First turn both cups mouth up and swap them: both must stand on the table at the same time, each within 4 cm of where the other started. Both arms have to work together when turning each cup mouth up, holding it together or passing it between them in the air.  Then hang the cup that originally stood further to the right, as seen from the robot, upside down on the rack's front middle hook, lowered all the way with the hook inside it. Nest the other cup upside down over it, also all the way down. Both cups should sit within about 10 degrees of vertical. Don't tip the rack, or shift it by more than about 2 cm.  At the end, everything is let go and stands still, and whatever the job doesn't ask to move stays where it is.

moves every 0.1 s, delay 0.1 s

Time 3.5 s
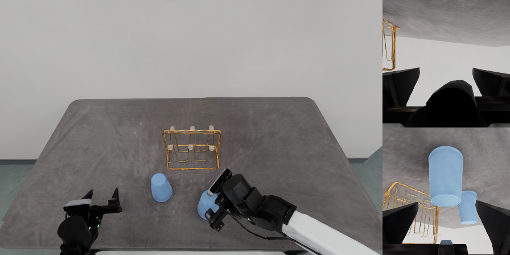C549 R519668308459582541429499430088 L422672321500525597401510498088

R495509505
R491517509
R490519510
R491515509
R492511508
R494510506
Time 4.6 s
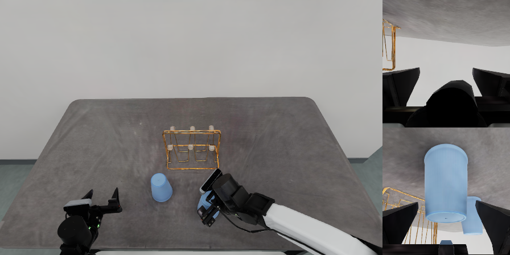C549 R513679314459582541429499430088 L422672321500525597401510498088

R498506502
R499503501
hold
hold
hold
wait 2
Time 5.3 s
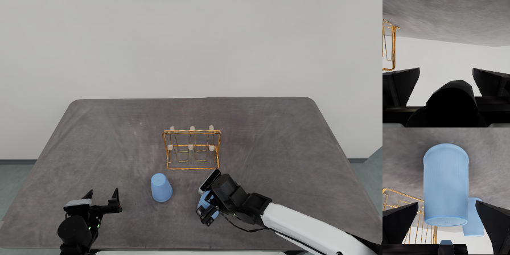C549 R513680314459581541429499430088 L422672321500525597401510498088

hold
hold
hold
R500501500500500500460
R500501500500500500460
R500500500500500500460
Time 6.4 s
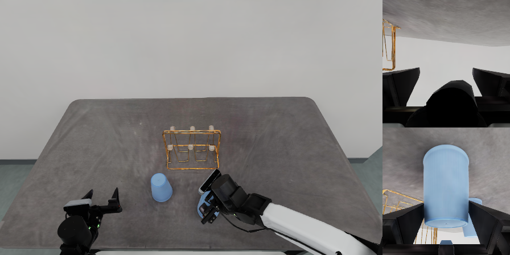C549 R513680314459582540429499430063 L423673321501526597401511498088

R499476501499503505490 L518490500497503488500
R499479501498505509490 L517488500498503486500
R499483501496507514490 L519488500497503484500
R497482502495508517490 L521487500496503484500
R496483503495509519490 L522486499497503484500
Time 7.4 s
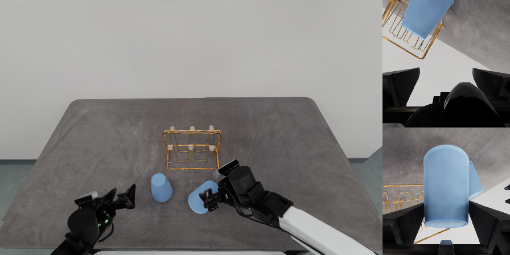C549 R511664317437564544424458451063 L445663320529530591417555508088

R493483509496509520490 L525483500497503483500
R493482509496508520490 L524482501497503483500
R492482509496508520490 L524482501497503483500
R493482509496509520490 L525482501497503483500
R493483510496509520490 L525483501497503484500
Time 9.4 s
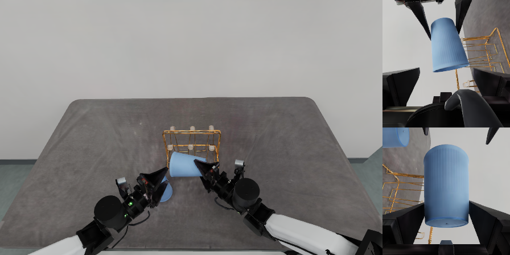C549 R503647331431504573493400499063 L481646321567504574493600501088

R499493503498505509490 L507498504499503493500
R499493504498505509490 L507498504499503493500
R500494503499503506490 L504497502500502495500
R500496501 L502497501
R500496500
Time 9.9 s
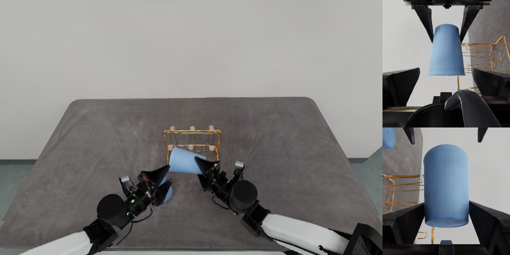C549 R503645332435500576503400502063 L483645322569499572501600500088

R500497500
R500497500
R500497500
R500497500
R500498500
hold
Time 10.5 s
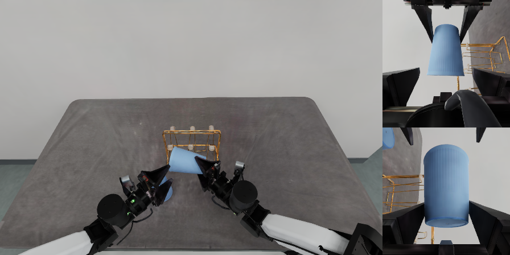C549 R503645332435499576503400502063 L483645322569499572501600500088

hold
hold
hold
L510500509
L517500517
L518499518500500501500
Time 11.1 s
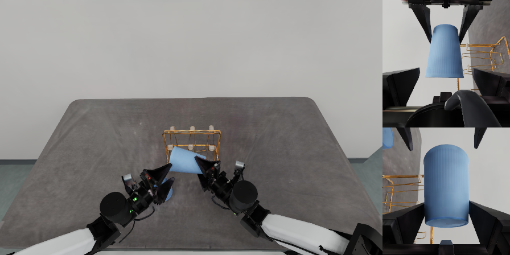C549 R503645332435499576503400501063 L487646325569500572500600499088

L514497514
L512499511
L510500509
L508499508
L506499506
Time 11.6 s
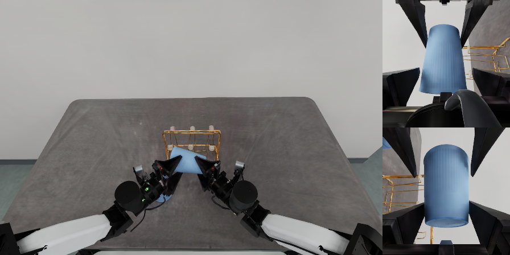C549 R503645332435499576503400501063 L492646331569501572500600499088

L505500505
L505500505
L506500505
L506500505
L503501503
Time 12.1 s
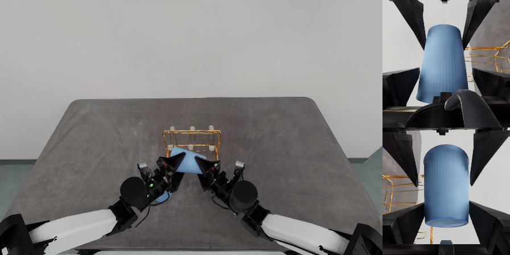C549 R503645332435499576503400501063 L495646334569501572500600499088

hold
hold
hold
hold
L500500500500500501460
L500500500500500501460
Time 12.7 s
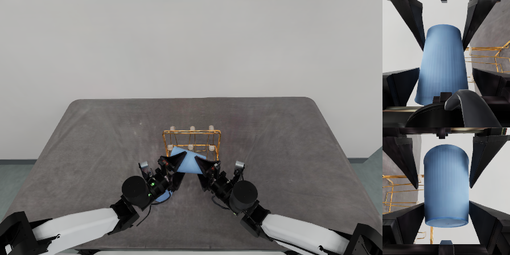C549 R503645332435499576503400501063 L495645334569500572500600500075

L500502500500501501460
L500503500499501501460
L501503499500501501460
L501503499499501501460
L500502499
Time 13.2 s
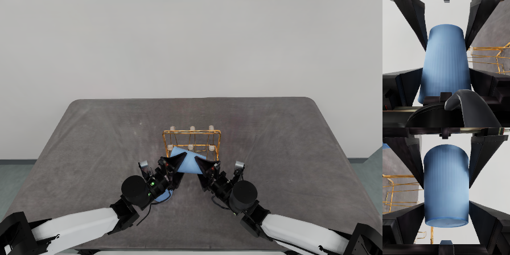C549 R503645332435499576503400501063 L495645334570500572500600500074

L500503499
L501503499
L501502499
hold
L500502499
hold
R500499500501500500526
R500499500501500500526
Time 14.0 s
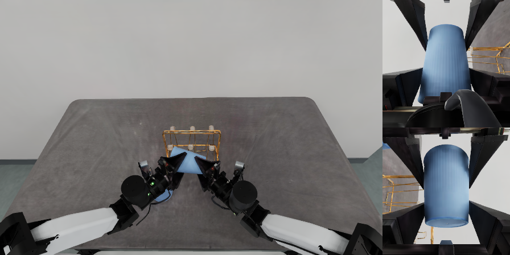C549 R503645332435499576503400501066 L495645334570500572499600500074

R500499500501500500521
R500502500500500499505 L499496501
R500502500 L499495501
R500503500 L499496501
R500503500 L499496501
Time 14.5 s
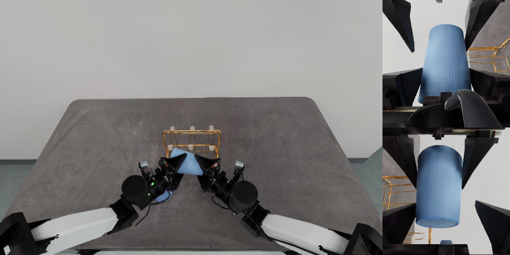C549 R502644332435497576504400500087 L495647334570503571498600499074

R506503494 L499496502
R512503487 L500497502
R519504478 L500498501
R524505474 L500498501
R518505480 L500498501
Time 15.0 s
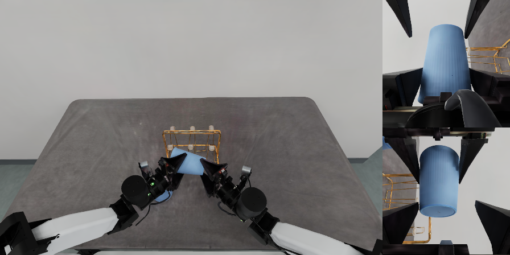C549 R509643325435496576505400498087 L495646334570502571499600499074

R509507488499498493500 L492499500502499505490
R504509492501495489500 L483501499503499510490
R500509492504492484500 L477504497504499517490
R497508494505490482500 L476510496503500521490
R494508495506489480500 L475511495503500523490
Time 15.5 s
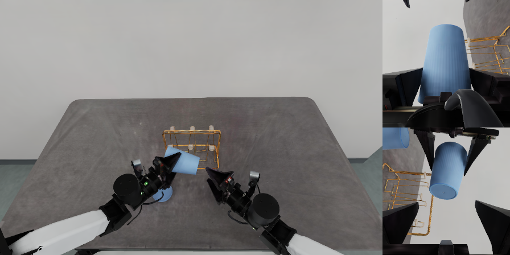C549 R511644321429504571489401494087 L488645334568508573484599505074

R492509495506488480500 L474510495502500524490
R489511495506488480500 L473508495503500524490
R487511497506489481500 L472506496503501523490
R486512498506489481500 L471507495503501523490
R485511499507489481500 L471505495504501523490
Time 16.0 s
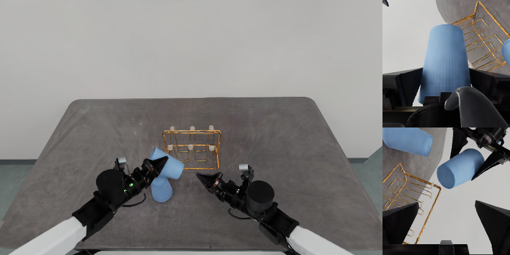C549 R506648320422520559462409481087 L474646332561525575452587510074

R483512499507489481500 L470505495504500523490
R482512500507489481500 L469505495504500523490
R481513500507489481500 L469505495503501522490
R481513500507489481500 L470505495503501522490
R480513501506489481500 L471506494504501522490
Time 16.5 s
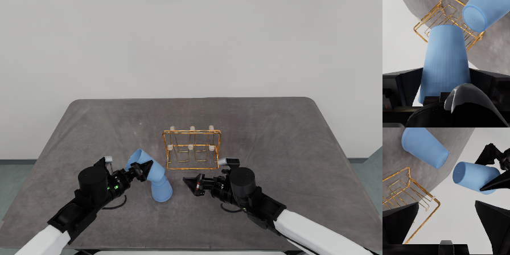C549 R497652321421538548443426464087 L459648331549539578425565514074

R480513503506490481500 L470506494504501522490
R481514503507490481500 L470506495504500522490
R482515503507490481500 L472506496504500522490
R482515504507490481500 L473508496504501522490
R483515504507490481500 L473509497505500522490
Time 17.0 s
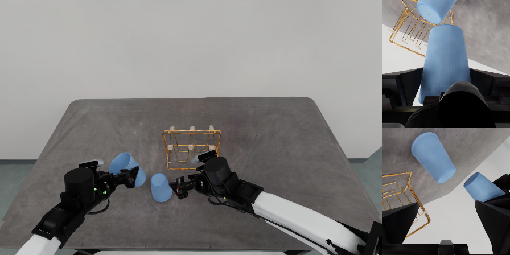C549 R487658323427555539433449446087 L445650329534547581408536517074

R484515504506490481500 L474511496505500522490
R485515504506490480500 L476515496504500522490
R487515504506491481500 L479516497503500519490
R491514503505492483500 L483514498502500515490
R494512502504494487500 L487510499502500511490
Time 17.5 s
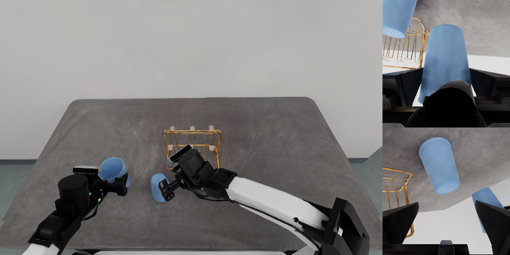C549 R479663325439571535432474432087 L435657328519550584402506518074

R495510502504494488500 L493505499502500506490
R495510502504494488500 L497501500
R496509502503495488500
R498508501502496491500
R498508501502496492500
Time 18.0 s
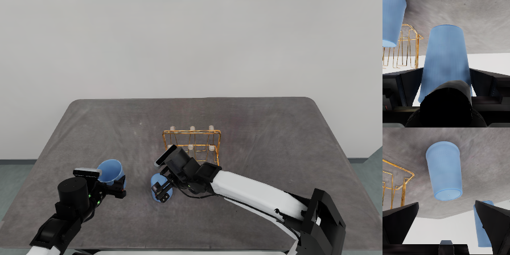C549 R476666326447578534435490424087 L433658328517550585402501519074

R498509501502496491500
R497510501502496490500
R499508500501498493500
R501505500500499496500
R502503500
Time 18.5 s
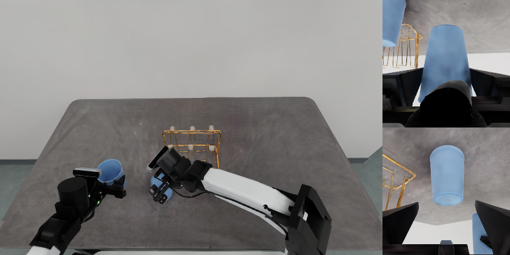C549 R475668327453582534439498421087 L433658328516550585402501518074

R501503500
R501503500
R501503500
R501502500
hold
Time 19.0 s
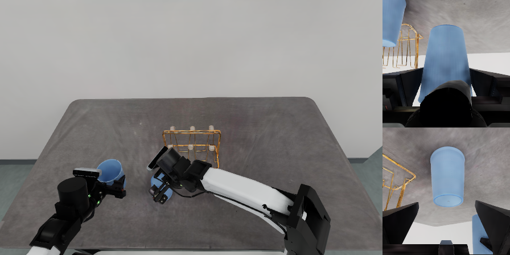C549 R475668327454582534440499420087 L433658328516550585402501518074

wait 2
R494510503
R489518506
R488520508
R489514507
R490510506
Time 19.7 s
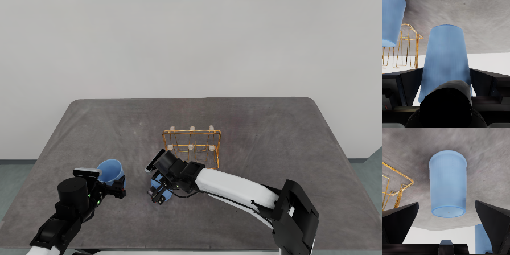C549 R472676329455583533439499420087 L433658328516550585402501518074

R491508505
R493507504
R494505503
R494504503
R494505503
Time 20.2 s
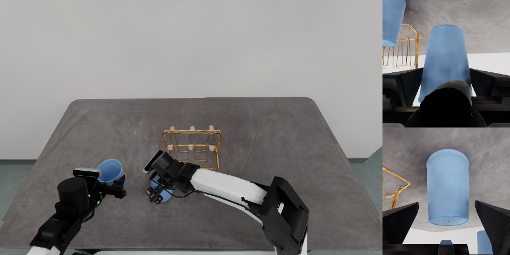C549 R469679331455583533439499420087 L433658328516550585402501518074

R494505503
R495504502
R497501501
R498500500
hold
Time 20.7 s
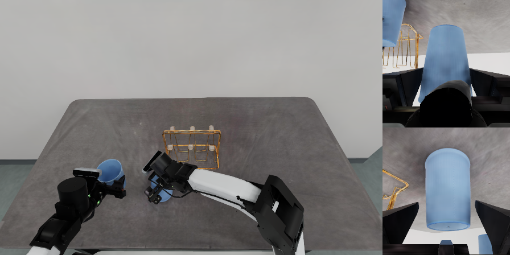C549 R468681331455583533439499420087 L433658328516550585402501518074

hold
hold
hold
hold
hold
hold
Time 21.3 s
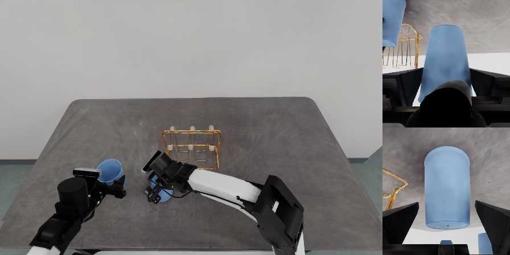C549 R468681331454582534439499421087 L433658328516550585402501518074

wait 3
R500500500500500500460
R500500501500500500460
R500500501500500500460
R500500500500500500460
R500500500500500500460
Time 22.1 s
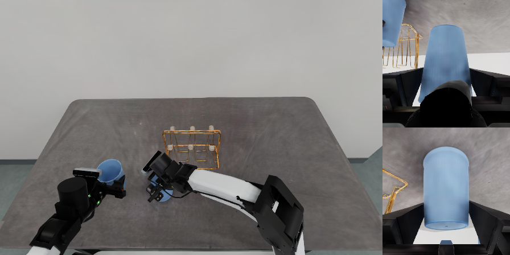C549 R467681331454582534439499421064 L433658328516550585402501518074

R500500500500500500460
R500490500
R500480500
R501476500498503505490
R501476500497505510490
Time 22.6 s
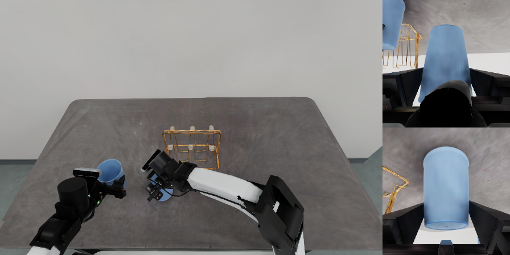C549 R468677331454582534438498421064 L433658328516550585402501518074

R502478499495508515490
R503480501494510518490
R505479502493511520490
R505478502493511520490
R506479501494511520490
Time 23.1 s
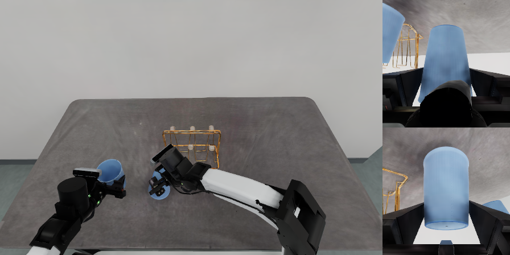C549 R470670331440572534431475433064 L433658328516550585402501518074

R507479501494510520490
R509479502494510520490
R511478503494511521490
R512479502494511521490
R512480502494510520490
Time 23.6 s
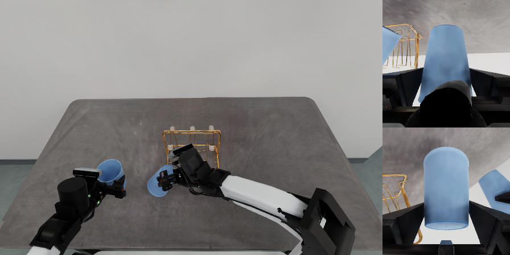C549 R476664331428557540431448449064 L433658328516550585402501518074

R513480502494510520490
R514480502494510520490
R515480502495511521490
R515480502495511521490
R516481503495511520490 L515505501500504500490
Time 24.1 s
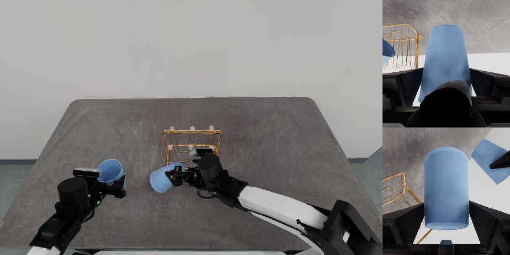C549 R484658331422540548442425468064 L433658328516550585402501518074

R516481503495511520490 L529510503500508500490
R510485502497507514490 L522508503500505499490
R509486503498506512490 L522505504500505499490
R511486502497507513490 L529505505501507499490
R512487502497507513490 L531507505500508499490
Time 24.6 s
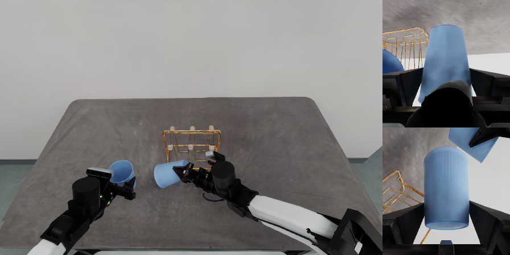C549 R489654331421527555457412481064 L445662329527550582405500531074

R511486502498508513490 L531507505500508499490
R512487502497508514490 L533508506501508499490
R511487502497507513490 L532508505501508499490
R511487502497508514490 L530511505501508499490
R513486502497509516490 L531515505501510499490
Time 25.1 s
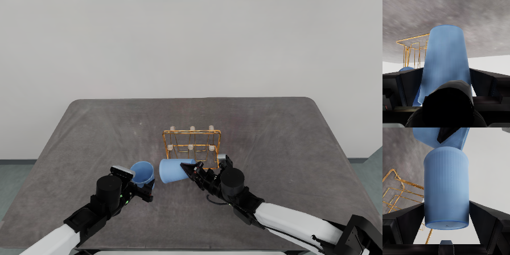C549 R494652332424516563472404491064 L460667331539550577410501544074

R511488501498508513490 L524513503501508499490
R509487501498507513490 L517515502501507499490
R508488501498506512490 L512518502501507499490
R507489500498506511490 L510520501500507500490
R506490500499505509490 L509513501501505499490
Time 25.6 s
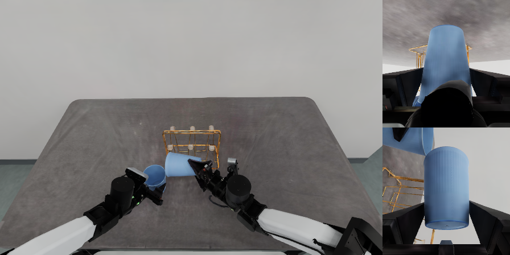C549 R499649333430507571490401499064 L469676331548551572416501555074

R506490500499504509490 L505510501
R507491500498504509490 L503510501
R506491499499504508490 L502509500
R505491499499504506490 L502506500
R503493499500502504490 L501506500
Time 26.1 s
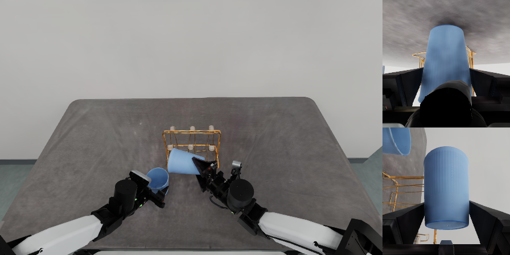C549 R501647333435502576501400503064 L469680332549550572417501556074

R502495499 L501507500
R501497499 L501509500
R501496499 L501507500
R501496499 L501503500
R500496499 L500502499
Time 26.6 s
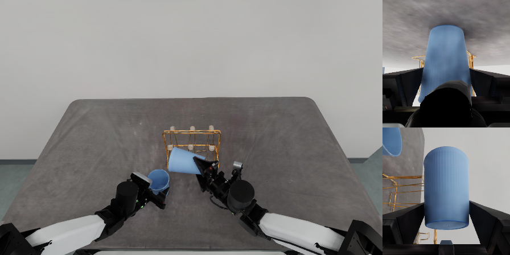C549 R501646333435501576502400503064 L470683332549550572417501556074

R500497500 L500502499
R500498500 L501502499
L501502499
hold
hold
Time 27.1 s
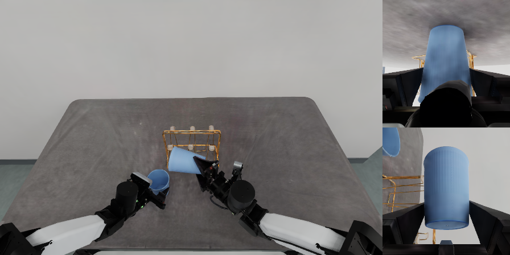C549 R502646333435500576503400503064 L470683332549549572417501556074

hold
L500500499500500500516
L500500499500500500516
L499501500500500501514
hold
hold
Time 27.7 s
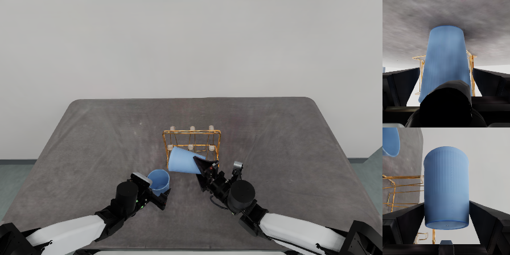C549 R502646333435500576503400502064 L470683332549550572417501556088

hold
hold
R500499499 L495496493
L491491487
R500499499 L486487479
R501500499 L482486474
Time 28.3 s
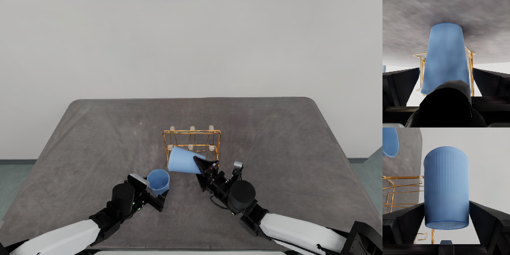C549 R502645332435500576503400502064 L467679328550548572417501556088

L485492478
L491492485495499496500
L495487490493498491500
L498481491491498485500
L501478492491497481500
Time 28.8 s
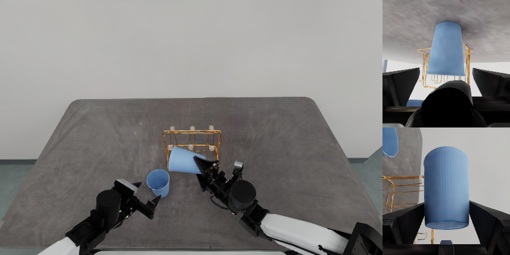C549 R502645332435500576503400502064 L462672321553547571417511555088

L503479492490497480500
L504478493490496479500
L506478494490496479500
L507479495490496479500
L508479496491496479500
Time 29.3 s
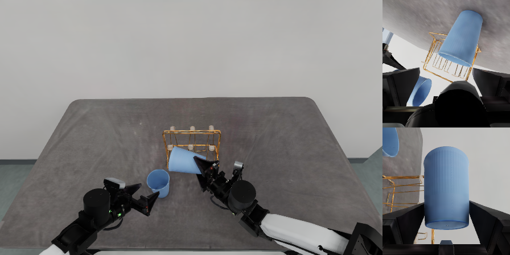C549 R502645332435500576503400502064 L464663318562540567423544546088

L509479496491496479500
L510478497491496479500
L511478498491496478500
L511479499492496478500
L511480499492496478500
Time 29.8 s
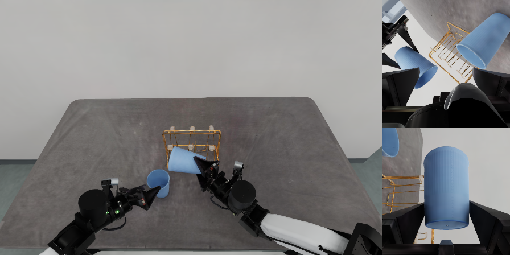C549 R502645332435500576503400502064 L469656316569530566438572532088

L511483500492496479500
L511484501491495479500
L511486503491495479500
L511487504491495479500
L510488505491495479500
